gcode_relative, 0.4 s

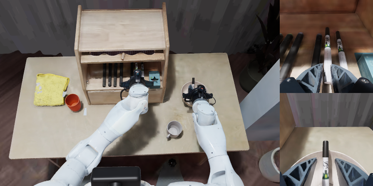R 586 -373 87, 88 0 -48, 0 -100 0, 31. L 586 -69 192, 78 1 -62, 0 -100 -1, 13. Camera -39 -46 1272, 45 -3 -89, -2 -100 2

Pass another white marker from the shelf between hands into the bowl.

T1 G91 G1 X-53.9 Y41.4 Z68.7 A8.1 B1.2 C1.7 S31.7
T2 G91 G1 X-77.3 Y3.9 Z27.8 A-3.0 B-8.7 C-4.4 S0.0
